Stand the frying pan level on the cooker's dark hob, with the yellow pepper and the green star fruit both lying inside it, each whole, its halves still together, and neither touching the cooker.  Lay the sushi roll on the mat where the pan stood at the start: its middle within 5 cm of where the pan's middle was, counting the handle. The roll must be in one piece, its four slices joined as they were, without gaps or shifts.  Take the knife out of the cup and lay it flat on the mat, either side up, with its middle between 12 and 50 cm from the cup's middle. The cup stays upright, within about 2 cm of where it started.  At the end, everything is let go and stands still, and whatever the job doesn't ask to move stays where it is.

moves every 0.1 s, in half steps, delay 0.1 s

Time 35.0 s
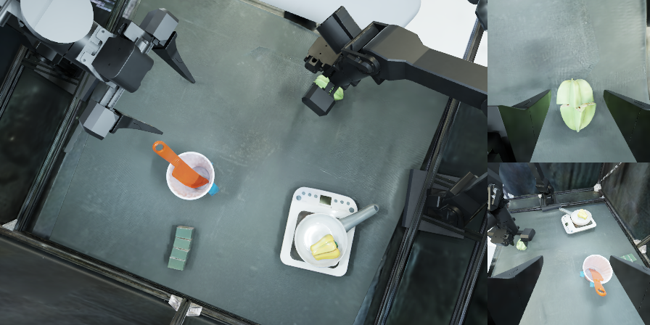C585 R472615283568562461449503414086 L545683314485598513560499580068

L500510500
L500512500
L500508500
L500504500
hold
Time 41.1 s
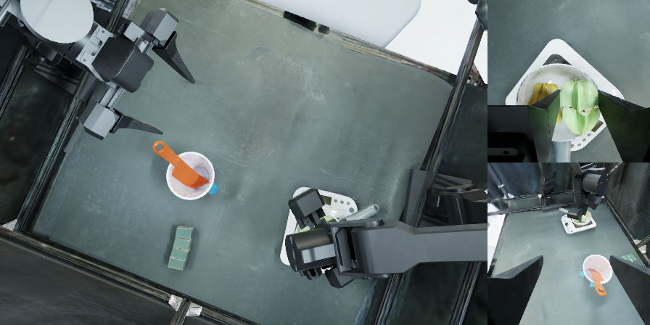C585 R472615283568562461449503414086 L533673227483598491454500589043

hold
hold
L499500498500500500516
L500500500500500500516
L500494500500500500509
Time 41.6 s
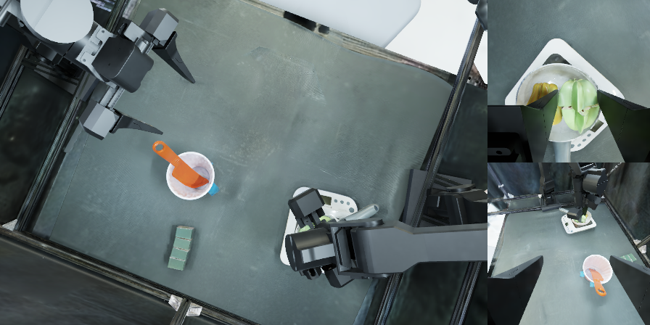C585 R472615283568562461449503414086 L533673227483598491454500589055

L500490500
L497464499
L500442500
L480424488509514501500
L463420476517528500500
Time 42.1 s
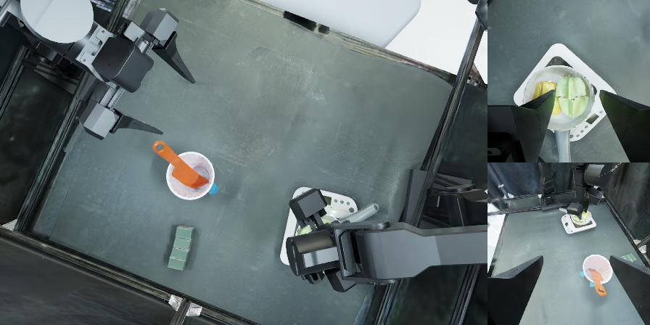C585 R472615283568562461449503414086 L532665226484598493455499589057

L471448481513522501500
L492484495504508500500
hold
hold
hold
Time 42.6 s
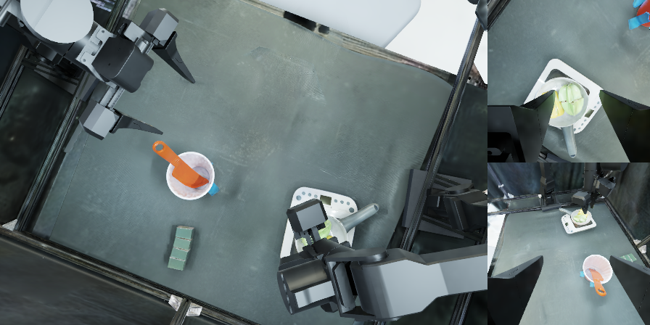C585 R472615283568562461449503414086 L528657224483598502465492593057

hold
R502504493503502501500
R508512476507512502500
R515526449512524504500
R518544424519536505500
R518558401523546508500
R514576387525552510500
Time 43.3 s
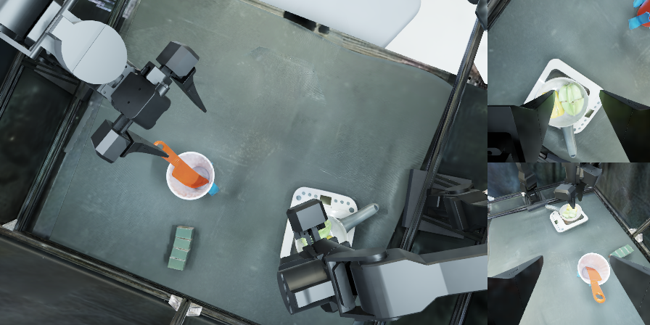C585 R475622271558569456434508425086 L528657224483598502465492593057

R508590377524558508500
R495606371524564508500
R484618369523566508500
R473624375521566509500
R462628386516564509500
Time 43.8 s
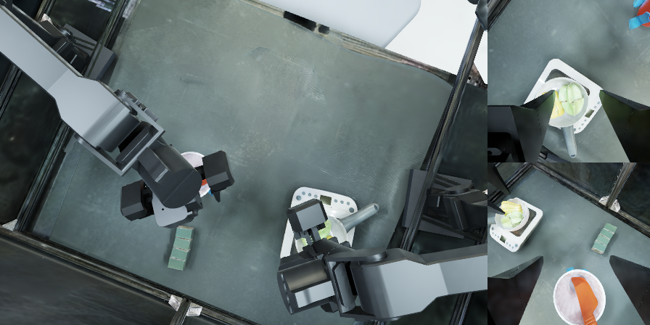C585 R474648241525582449405512472086 L528657224483598502465492593057

R455624400514558508500
R454616419511550506500
R456598436507542506500
R464576456504532505500
R477544474501520502500
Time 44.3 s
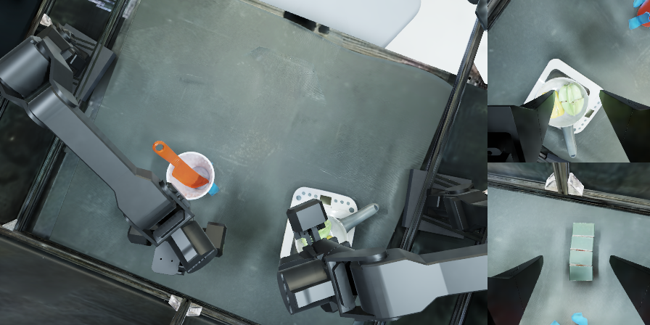C585 R463677221496588453402505517086 L528657224483598502465492593057

R492516490500508500500
hold
hold
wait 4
R500502500500500500472
R499506498500500500472
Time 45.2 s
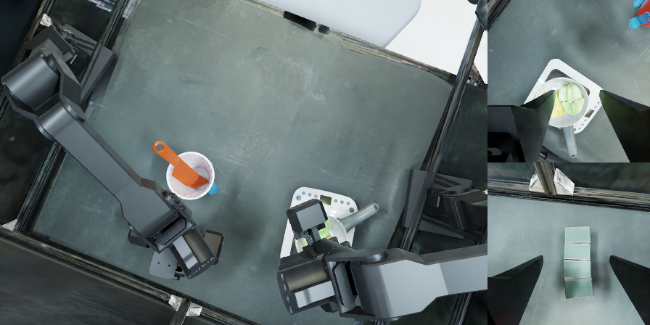C585 R461681218493588453403505523080 L528657224483598502465492593057

R497510499503500501485
R500512500500500500507
R499510498
R498512501
R499508498
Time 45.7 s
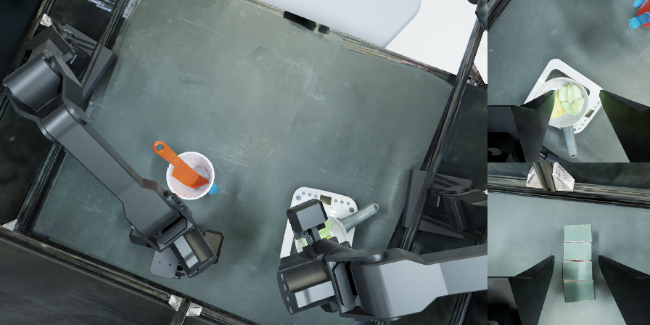C585 R461683218493588453403505523057 L528657224483598502465492593057

R499510498
R497512499
R497510499
R498510501
R497510499
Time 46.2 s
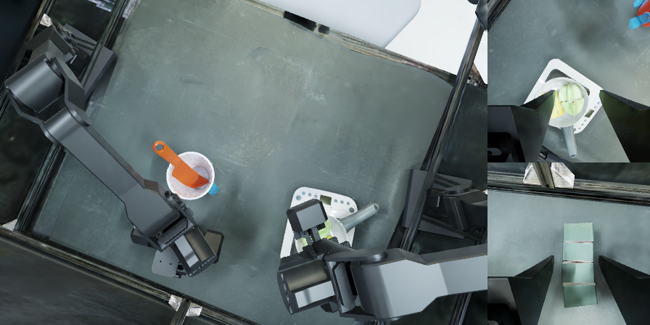C585 R461685218493588453403505523057 L528657224483598502465492593057

R500510500
R500510500
R498506501
hold
hold
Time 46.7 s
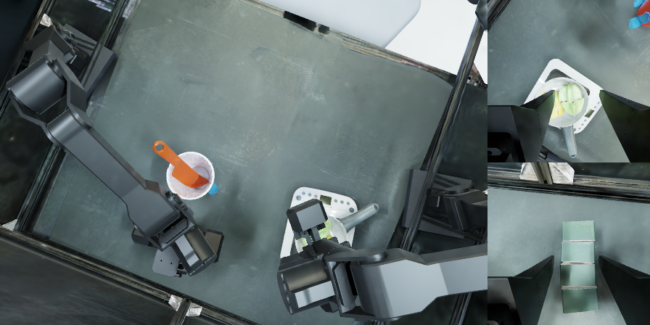C585 R461687218493588453403505523058 L528657224483598502465492593057

hold
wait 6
R500500500502500499474
R502498499502500499474
R499496498500500500486
hold
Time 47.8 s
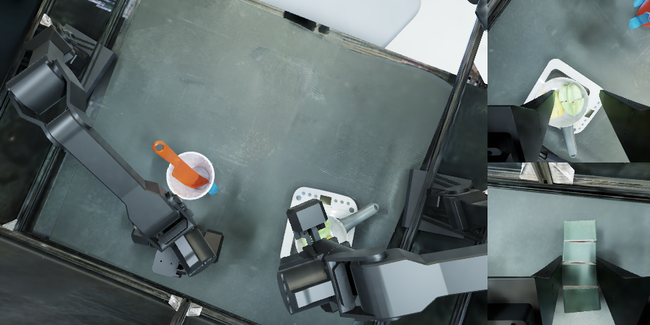C585 R461687218493588454403505523035 L528657224483598502465492593057

R500496500
R502492499
R502466499500500500507
R502440499
R525428516490488495500
